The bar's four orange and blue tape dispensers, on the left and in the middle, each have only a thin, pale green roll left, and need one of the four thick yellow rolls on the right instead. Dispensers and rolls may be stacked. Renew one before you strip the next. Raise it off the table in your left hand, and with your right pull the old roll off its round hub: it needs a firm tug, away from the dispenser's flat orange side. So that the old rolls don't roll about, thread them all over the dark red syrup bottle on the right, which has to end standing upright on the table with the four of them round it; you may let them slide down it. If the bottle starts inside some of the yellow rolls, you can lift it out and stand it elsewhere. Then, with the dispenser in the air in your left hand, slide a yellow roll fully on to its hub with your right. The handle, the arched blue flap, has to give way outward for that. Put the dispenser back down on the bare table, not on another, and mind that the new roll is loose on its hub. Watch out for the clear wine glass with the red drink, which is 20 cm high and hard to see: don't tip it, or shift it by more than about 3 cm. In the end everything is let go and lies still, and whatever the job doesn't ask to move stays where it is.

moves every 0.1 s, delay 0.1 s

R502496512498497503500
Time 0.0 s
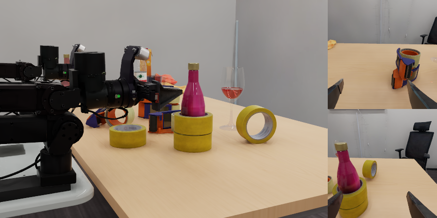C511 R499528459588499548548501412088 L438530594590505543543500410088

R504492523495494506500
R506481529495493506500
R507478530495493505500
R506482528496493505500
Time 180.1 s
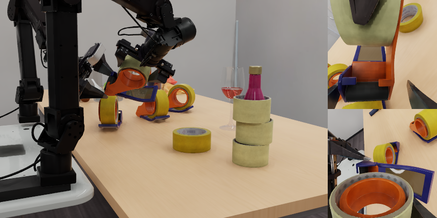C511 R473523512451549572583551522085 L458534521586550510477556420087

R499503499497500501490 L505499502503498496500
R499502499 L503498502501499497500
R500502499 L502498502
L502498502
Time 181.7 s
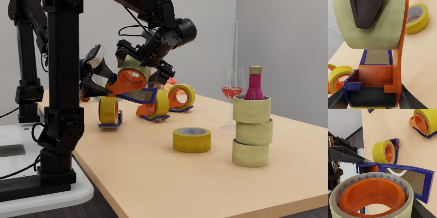C511 R473524512451551570583552520085 L459534521588545513481560422060

L500501500500500500460
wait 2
R501495505501499499490
R503491509
R504485514502498498490
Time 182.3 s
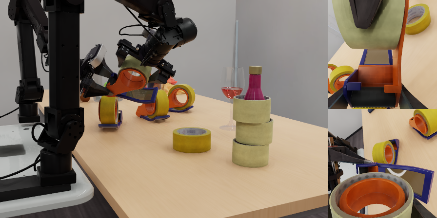C511 R473523513451551570583552520085 L460534522589544514483560422060

R505481518502497497490 L498503497
R506478521503497497490 L498505495500503503490
R506477522504498498490 L496507492501505504490
R506476522505499500490 L495509489502507506490
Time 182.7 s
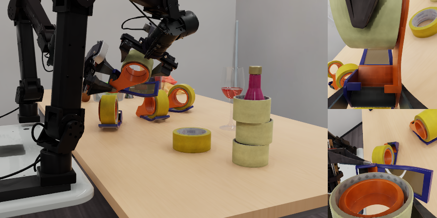C511 R475520518450555566584549523085 L461531525589540520492559420060

R505478520506500501490 L494511486502509507490
R505479519507502502490 L493514483503511508490
R505479519507502502490 L493516482503512508490
R505485513504501500490 L496508493503505504490
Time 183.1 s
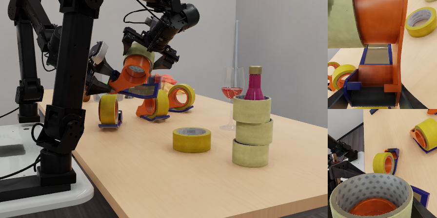C511 R476514524449553568584548525085 L459534521588546513481558421060

R503495507 L504493509501495496490
R501499505 L505488508499494495490
R500498505 L504490505498496496490
R501498505 L503494503498498497490
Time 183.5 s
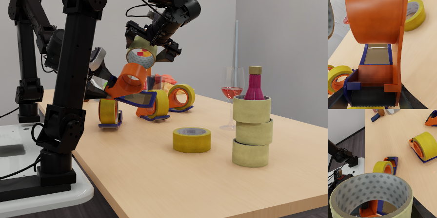C511 R477510527449551570584547526085 L459536521587547512478560423060

R501500503 L502497501
R500502501
R500503499
R500503499
